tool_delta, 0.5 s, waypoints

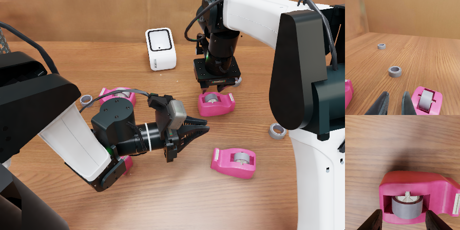R 103 469 463, -2 99 11, 99 0 14, 38. L 62 422 307, 97 2 23, 24 -2 -97, 14. Camera 545, 0 78 63, 100 0 0

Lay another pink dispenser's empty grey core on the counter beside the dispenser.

R493507512500499500501 L501500500501500500499
